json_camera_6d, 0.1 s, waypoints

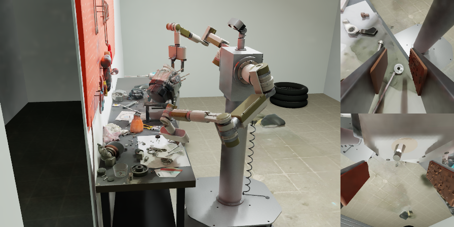R 53 -325 2367, 2 93 36, -74 -23 64, 84. L 63 175 1893, 30 46 83, 90 15 -41, 30. Camera 867, 0 -94 -34
{"right": {"position": [0.053, -0.325, 2.367], "rotation": [-0.676, 0.275, -0.684, -0.737, -0.232, 0.635], "gripper": 0.084}, "left": {"position": [0.063, 0.175, 1.893], "rotation": [0.314, -0.874, 0.371, 0.900, 0.149, -0.410], "gripper": 0.030}}

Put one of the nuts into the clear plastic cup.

{"right": {"position": [0.053, -0.325, 2.367], "rotation": [-0.676, 0.276, -0.683, -0.736, -0.231, 0.636], "gripper": 0.084}, "left": {"position": [0.063, 0.156, 1.886], "rotation": [0.311, -0.875, 0.372, 0.900, 0.145, -0.411], "gripper": 0.028}}
